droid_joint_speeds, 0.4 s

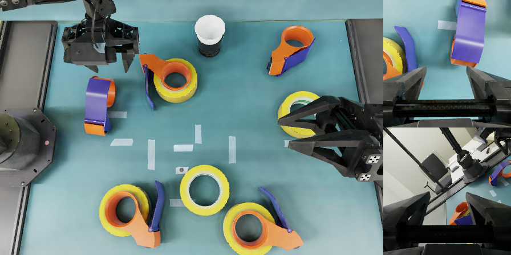R joints 16 -40 64 36 -30 7, -35 -139 302, 1 100 1, 77 0 -64, 54. L joints 38 5 20 -9 80 128, 173 213 125, -27 9 -96, -7 99 12, 62. Camera -135 -4 679, 28 4 -96, 1 -100 -4

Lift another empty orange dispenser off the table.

[0.00, 0.00, 0.00, 0.00, 0.00, 0.00, 0.12, 0.30, 0.11, -0.02, -0.05, 0.08, 0.68, 0.00]
